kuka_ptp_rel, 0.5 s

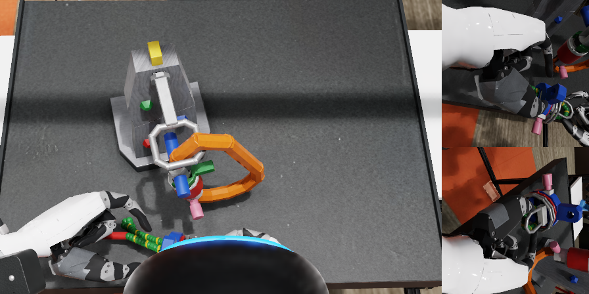R joints -1 -46 61 -4 9 -22 -34, 196 3 84, 18 97 -19, 98 -18 -1, 35, tips 5 75 183, -5 128 180, -14 82 116, -32 84 115, -51 89 116. L joints 4 83 -29 -14 -27 -24 -8, 206 87 137, -17 -88 -44, -98 19 0, 39, tips -3 -70 185, -12 -127 180, -21 -81 116, -38 -83 114, -56 -87 113. Camera 2 17 861, 42 -3 -91, -1 -100 3

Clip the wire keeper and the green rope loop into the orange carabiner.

R: PTP_REL {A1 -0.11, A2 -0.03, A3 0.02, A4 -0.02, A5 0.06, A6 0.03, A7 0.03}
R: GRIP(10.1)
L: PTP_REL {A1 -0.08, A2 -0.04, A3 -0.04, A4 -0.03, A5 0.01, A6 0.09, A7 -0.02}
L: GRIP(46.3)
